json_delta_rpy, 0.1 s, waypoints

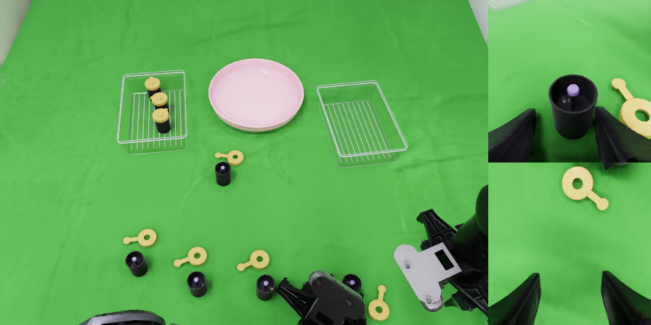R 237 -297 79, 0 0 -100, 92 40 0, 50. L 245 -170 10, 76 -47 -45, -53 -85 -1, 46. Camera 9 -25 688, 57 4 -82, 6 -100 0

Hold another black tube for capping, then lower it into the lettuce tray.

{"right": {"position": {"x": -0.4, "y": 0.2, "z": -0.5}, "rotation": {"roll": -0.2, "pitch": 0.2, "yaw": 0.0}}, "left": {"position": {"x": -1.4, "y": -3.9, "z": -6.7}, "rotation": {"roll": 0.3, "pitch": 0.8, "yaw": -0.7}, "grip": 0.13}}
